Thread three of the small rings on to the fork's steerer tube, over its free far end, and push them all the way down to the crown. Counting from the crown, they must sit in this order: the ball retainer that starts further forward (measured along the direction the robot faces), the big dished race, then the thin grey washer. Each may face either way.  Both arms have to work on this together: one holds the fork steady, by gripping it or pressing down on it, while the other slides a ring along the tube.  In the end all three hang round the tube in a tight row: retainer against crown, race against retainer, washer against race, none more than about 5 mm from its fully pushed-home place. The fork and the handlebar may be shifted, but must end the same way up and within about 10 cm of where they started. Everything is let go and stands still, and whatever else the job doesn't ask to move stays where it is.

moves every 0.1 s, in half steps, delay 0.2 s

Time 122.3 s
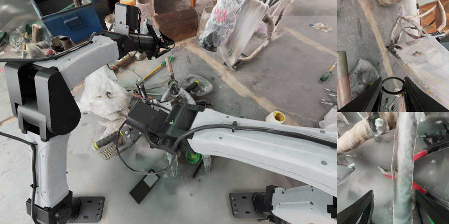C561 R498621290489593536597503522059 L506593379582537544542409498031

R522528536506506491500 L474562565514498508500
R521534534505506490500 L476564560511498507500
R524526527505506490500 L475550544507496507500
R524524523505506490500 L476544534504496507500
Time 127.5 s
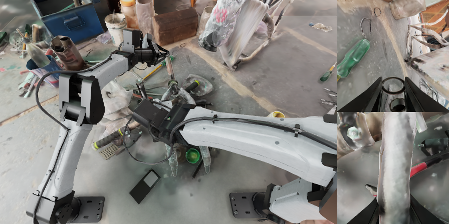C561 R501630297494592539598498520028 L501617394580536548545411490031

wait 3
L500500496498500501490
L500496488497500499490
L498494482494500499490
L498486478493500497490
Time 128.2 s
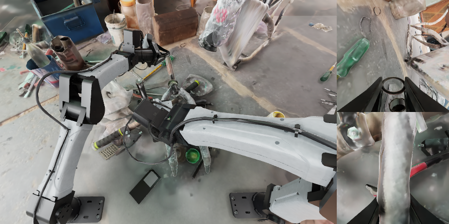C561 R501630297494592539598498520028 L501618394580536548545411491031

L499476479
L499472479496502498490
L502478480496504498490
L501484483
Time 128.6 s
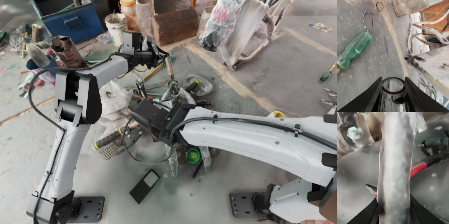C561 R501630297494592539598498520028 L501618391580537547544411493031

L500492481493502500490
L502494480493502500490
L501490486
L501490490
